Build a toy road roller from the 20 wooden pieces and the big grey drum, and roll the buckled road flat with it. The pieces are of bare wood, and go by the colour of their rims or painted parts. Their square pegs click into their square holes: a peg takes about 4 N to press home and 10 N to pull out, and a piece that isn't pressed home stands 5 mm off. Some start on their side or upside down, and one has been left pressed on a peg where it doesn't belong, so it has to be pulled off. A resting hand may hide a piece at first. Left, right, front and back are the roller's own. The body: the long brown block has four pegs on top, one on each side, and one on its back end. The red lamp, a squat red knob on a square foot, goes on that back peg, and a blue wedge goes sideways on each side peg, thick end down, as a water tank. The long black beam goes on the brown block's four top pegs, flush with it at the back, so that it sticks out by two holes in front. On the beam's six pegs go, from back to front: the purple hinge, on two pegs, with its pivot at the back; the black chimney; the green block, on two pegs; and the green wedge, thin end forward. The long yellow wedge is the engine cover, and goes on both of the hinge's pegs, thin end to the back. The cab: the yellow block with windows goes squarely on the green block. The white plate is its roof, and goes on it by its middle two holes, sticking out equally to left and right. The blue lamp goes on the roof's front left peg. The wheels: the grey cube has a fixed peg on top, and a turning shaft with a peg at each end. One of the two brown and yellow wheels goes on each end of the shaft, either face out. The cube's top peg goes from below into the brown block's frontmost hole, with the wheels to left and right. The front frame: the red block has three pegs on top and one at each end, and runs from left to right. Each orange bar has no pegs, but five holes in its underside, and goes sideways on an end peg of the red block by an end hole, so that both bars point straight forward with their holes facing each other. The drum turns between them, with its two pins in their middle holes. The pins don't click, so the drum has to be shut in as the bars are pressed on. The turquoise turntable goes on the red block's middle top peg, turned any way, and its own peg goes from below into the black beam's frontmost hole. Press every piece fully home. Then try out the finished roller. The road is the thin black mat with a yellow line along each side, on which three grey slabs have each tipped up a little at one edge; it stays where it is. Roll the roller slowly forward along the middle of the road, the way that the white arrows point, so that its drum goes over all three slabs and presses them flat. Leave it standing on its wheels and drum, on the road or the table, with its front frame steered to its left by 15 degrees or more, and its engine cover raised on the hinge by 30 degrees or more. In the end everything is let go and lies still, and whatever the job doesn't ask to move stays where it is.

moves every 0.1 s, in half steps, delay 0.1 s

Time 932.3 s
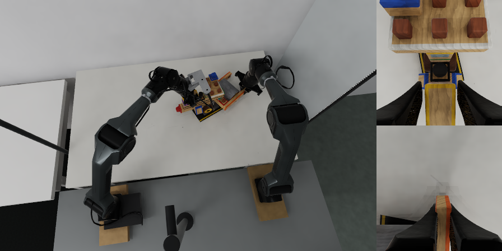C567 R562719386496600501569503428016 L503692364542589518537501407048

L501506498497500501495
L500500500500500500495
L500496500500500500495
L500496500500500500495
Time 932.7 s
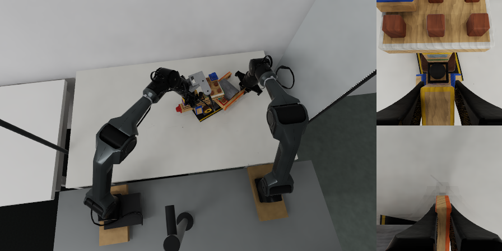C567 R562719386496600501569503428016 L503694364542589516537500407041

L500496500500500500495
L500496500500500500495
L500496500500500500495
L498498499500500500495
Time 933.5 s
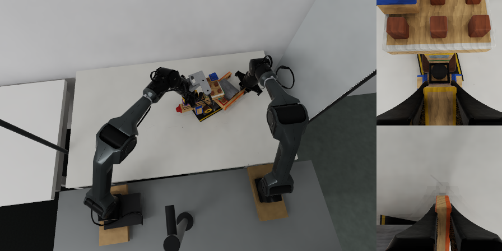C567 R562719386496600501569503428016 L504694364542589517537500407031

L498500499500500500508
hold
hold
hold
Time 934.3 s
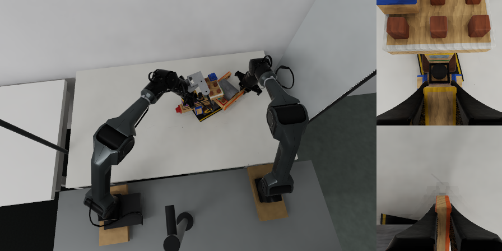C567 R561719385496600501570504428016 L503694363546587519537500407031

R503502502 L493484500508500481500
R506502502 L492482502508500481500
R506502502 L490482501508500481500
R508502503 L488482499507498478500
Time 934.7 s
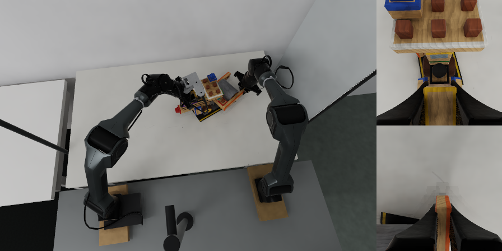C567 R561719385496600501570503429016 L502692363554582522537501407031

R507500504 L489482498507500478500
R507500504 L488482497506500480500
R507500504 L485482497506500480500
R507500504 L483482496506500480500
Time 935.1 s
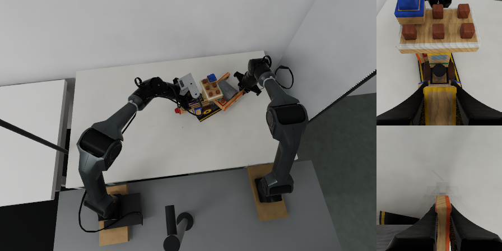C567 R561719385496600500571503429016 L502691362562574525537500407031

R506500506 L481482497506500480500
R507500507 L481482497508500481500
R508500506 L484484499504502486500
R510500507 L486486503504500491500
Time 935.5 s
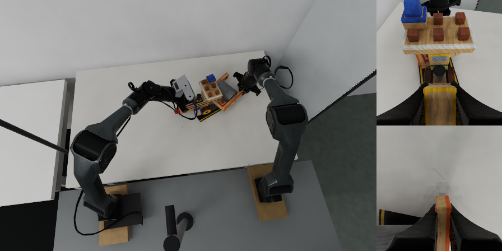C567 R560719384496600500571503430016 L500689361569566528538500407031

R510500507 L488490504
R510500507 L488490504
R510500507 L489492505
R508500506 L489492505
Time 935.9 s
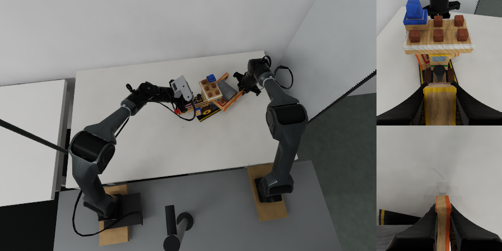C567 R560719384496600500571503430016 L500689361571564529538501407031

R508498506 L489492505
R508498506 L491494503
R507500507 L489494505
R506500506 L491494503498502499519
R506498506 L491494503498500499519
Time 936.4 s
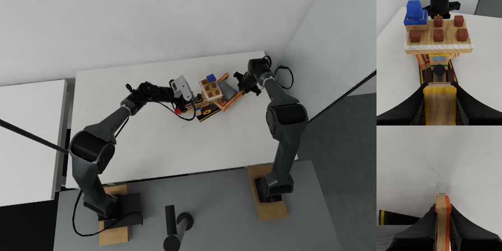C567 R561719385496600500570503429016 L499688361571564530538501408039

R499498504 L476478493498502499510
R486500500 L466464482
R477500499 L455456470
R478500500 L449456469
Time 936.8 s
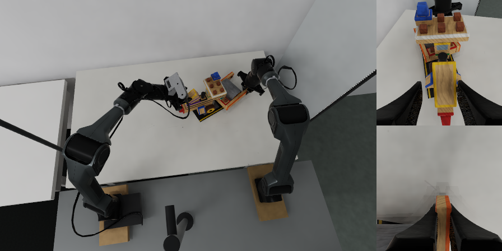C567 R564719385497600501568502427016 L494683361571564531538503407049

R483500501502496501519 L468478476493500500500
R486500500500498500519 L488498485493500500500
R490500501500498500515 L502512494493500500500
L506516494493500500500
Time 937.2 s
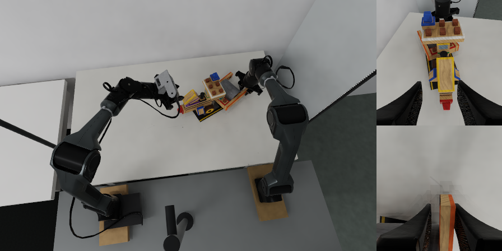C567 R562719386497600502570503428032 L487677359571563531538503408049

R503502495 L508516496494500498500
R505502496 L508514496492500497500
R505502496 L508512496494500498500
R516500513500500500500 L508510498
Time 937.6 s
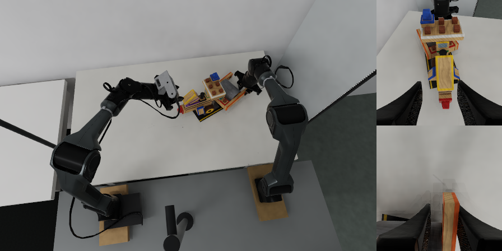C567 R561719386497600502570503429033 L487677358570564531538503408049

R528496530 L507510500
R535496538502500501500 L506508499
R535494535503500499500 L504504498
R530496527
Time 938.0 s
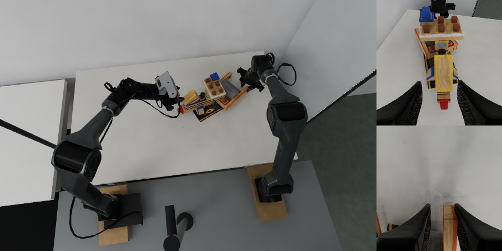C567 R566719392497600504569505428033 L488678358571564530538501408049

R519496515
R516496513
R515496510500498500500
R517494511
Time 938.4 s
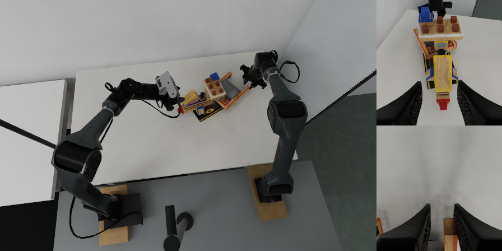C567 R568719395497600504569505428033 L488678358571564530538500408049

R517494511
R515492510503500499500
R515494510
R512494508
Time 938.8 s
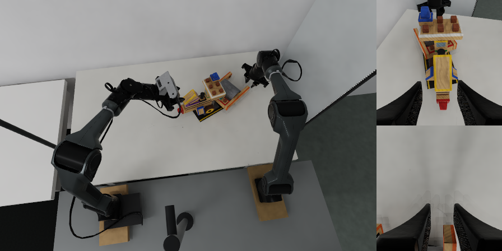C567 R570719396497600505569506428033 L488679358571564529538500408049

R509492508
R505492503
R503492502
R503494499
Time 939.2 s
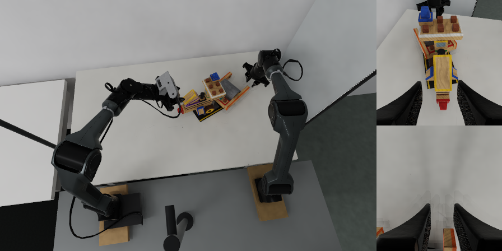C567 R571719398497600505569506428033 L488679358571564529538500408049

R503494499
R503494499
R503494499
R500494500
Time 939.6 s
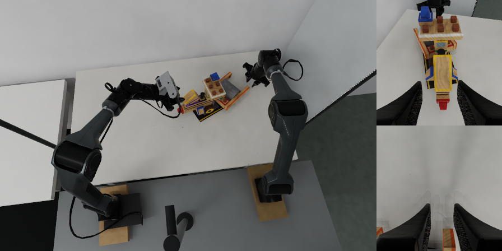C567 R572719397497600505569506428033 L488679358571564529538500408049

R500496500
R500496500
R499496502
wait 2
L516492498497504505500
L527488496493506510500
L532486495491508511500
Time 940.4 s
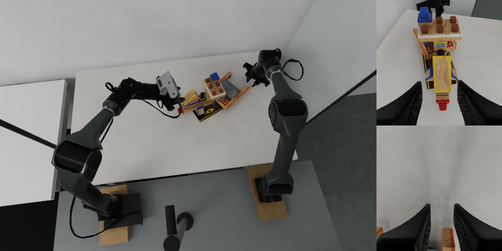C567 R572719397497600505569506428033 L489678358570565528537500407049

L527486499488504518500
L524486504487500523500
L517484511491492528500
L511482517493486529500
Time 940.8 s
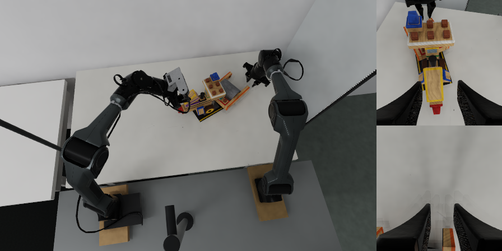C567 R572719398497600505569506428033 L495675357565573521533497406049

L503488517496486521500
L497492515499488512500
L493496514504492505500
L495494516506496502500
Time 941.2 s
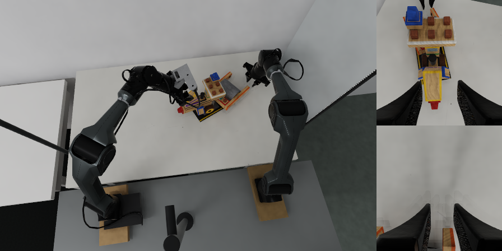C567 R572719398497600505569506428033 L496675357556581519538496408049

L495492516507496500500
L495492516507496500500
L496492514507496500500
L497492512507496500500
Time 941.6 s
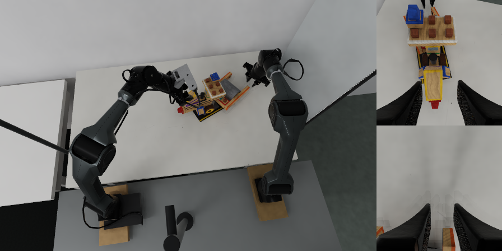C567 R572719398497600505569506428033 L496675357555581520538497408049

L498492511
L498494506
L499494502
L500496500
